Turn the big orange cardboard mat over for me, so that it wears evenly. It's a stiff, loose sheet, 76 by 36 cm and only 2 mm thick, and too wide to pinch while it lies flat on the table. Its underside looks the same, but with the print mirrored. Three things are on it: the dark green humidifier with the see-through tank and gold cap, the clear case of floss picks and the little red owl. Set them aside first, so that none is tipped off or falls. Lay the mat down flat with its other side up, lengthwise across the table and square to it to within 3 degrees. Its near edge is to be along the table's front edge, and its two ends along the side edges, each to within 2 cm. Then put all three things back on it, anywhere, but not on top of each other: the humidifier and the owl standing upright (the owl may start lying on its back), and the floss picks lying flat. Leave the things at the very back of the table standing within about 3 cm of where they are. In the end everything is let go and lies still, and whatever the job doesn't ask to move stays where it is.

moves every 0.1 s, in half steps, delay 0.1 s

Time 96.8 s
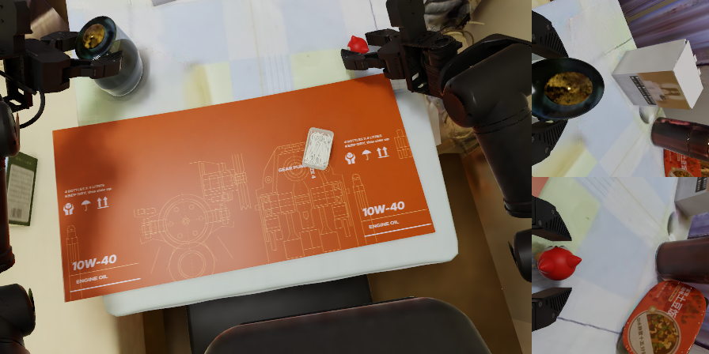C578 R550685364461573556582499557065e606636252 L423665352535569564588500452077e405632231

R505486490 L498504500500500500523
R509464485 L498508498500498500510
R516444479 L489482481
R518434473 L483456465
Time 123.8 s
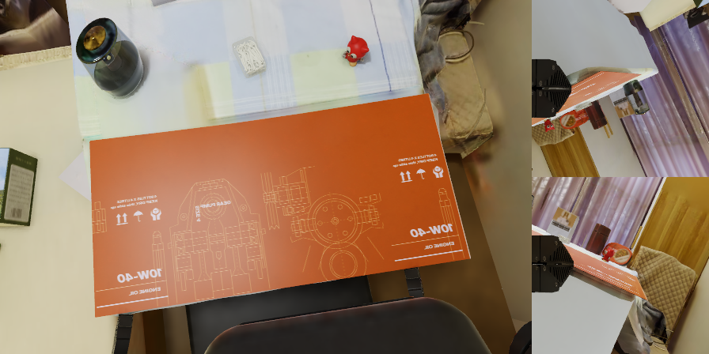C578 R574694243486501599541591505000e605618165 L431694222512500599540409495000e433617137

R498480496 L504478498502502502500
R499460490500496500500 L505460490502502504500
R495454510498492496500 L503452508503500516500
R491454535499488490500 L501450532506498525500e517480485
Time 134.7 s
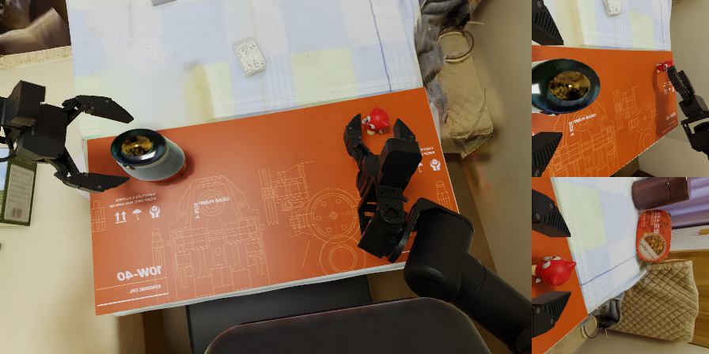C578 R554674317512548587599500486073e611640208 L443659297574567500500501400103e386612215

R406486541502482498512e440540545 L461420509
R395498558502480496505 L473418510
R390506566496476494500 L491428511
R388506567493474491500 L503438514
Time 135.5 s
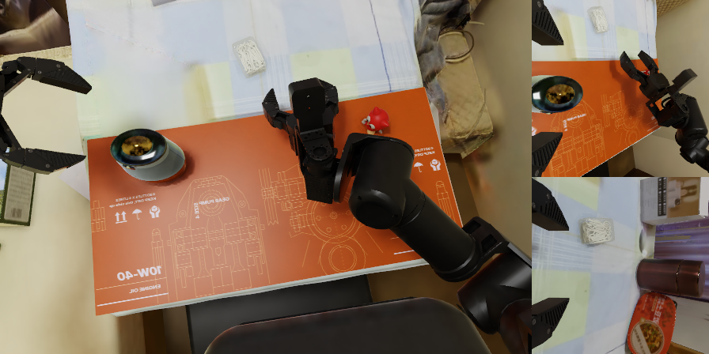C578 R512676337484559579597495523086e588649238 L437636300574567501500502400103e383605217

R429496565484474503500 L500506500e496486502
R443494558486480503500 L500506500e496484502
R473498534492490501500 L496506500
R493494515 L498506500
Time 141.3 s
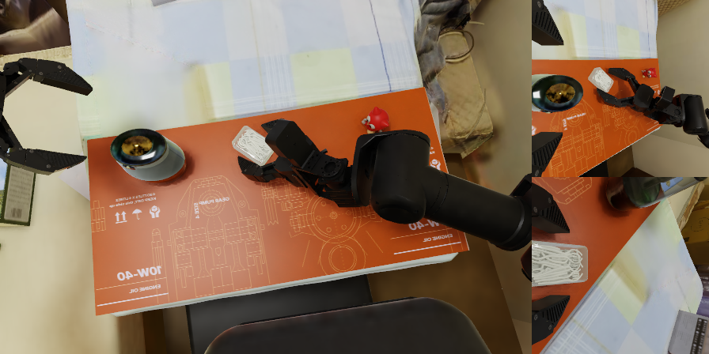C578 R492689309440568543558500582080e608635250 L437636300574567501500500400103e383603217

R519442463
R514438451
R503438440
R497440436
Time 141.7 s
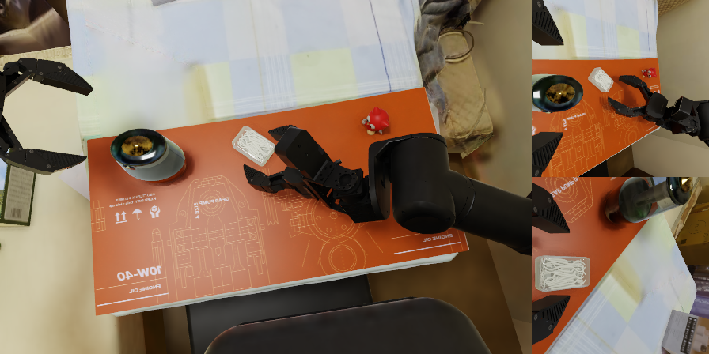C578 R496678301440568543558500581080e612633249 L437636300574567501501500400103e383603217

R489450437e487520481
R481458442e475528482
R485476465
R491490487
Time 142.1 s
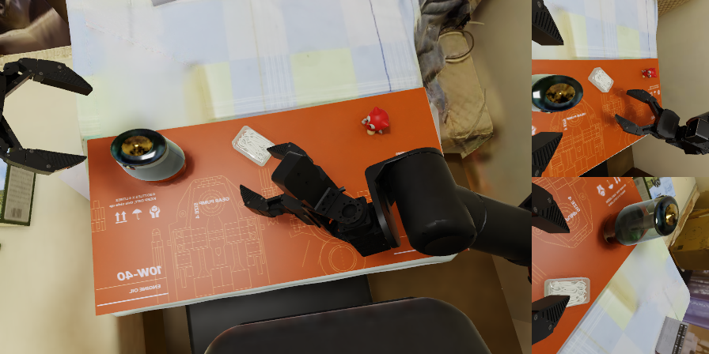C578 R494669290440568543558500581080e610636246 L437636300574567501501500400103e383603217

hold
hold
hold
hold
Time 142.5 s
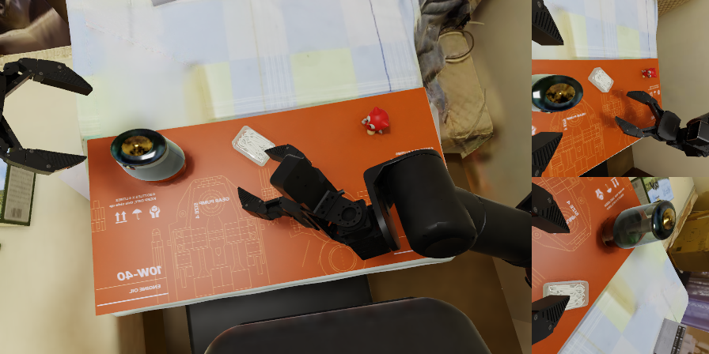C578 R494669289440568543558500582080e610636246 L437636300574567501501500400103e383603217

hold
hold
hold
hold
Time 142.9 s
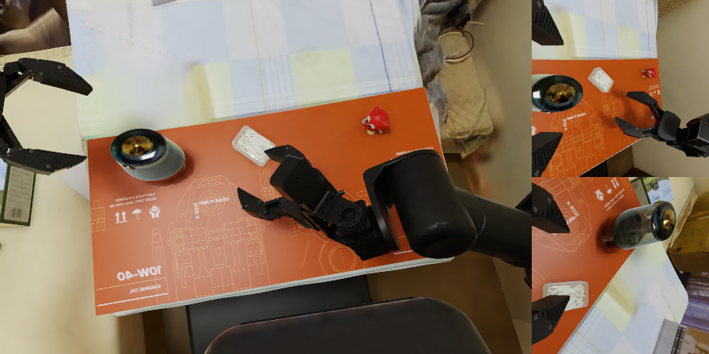C578 R494669289440568543558500582080e610636246 L437636300574567501501500400103e383603217

hold
hold
hold
hold
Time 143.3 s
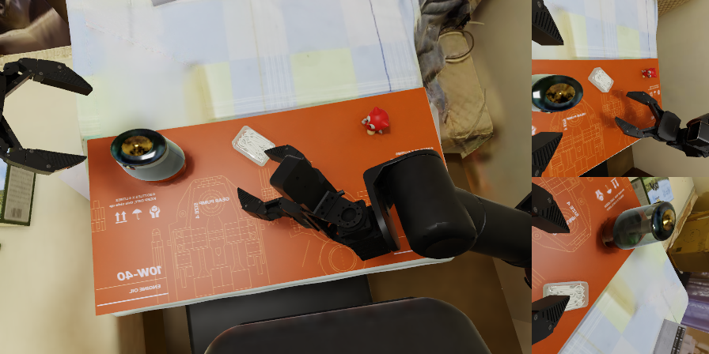C578 R494669289440568543558500582080e610636246 L437636300574567501501500400103e383603217

done
